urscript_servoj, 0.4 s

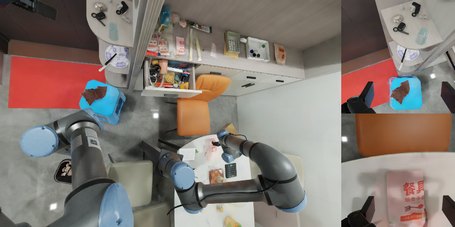R joints -137 -134 -121 -14 93 -67, 255 -754 59, 5 2 -100, 33 -94 0, 87. L joints -44 -54 -111 -84 69 41, 379 373 645, 49 0 -87, 0 -100 0, 88. Camera 143 60 1086, 19 -30 -94, 29 -89 34
servoj([-2.3830, -2.3317, -2.1120, -0.2525, 1.6207, -1.1652]) # right
rq_move(2) # right
servoj([-0.7687, -0.9425, -1.9354, -1.4581, 1.2120, 0.7144]) # left
rq_move(0) # left

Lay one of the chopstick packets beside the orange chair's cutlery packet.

servoj([-2.1878, -2.3208, -1.9195, -0.4489, 1.6174, -0.9925]) # right
rq_move(0) # right
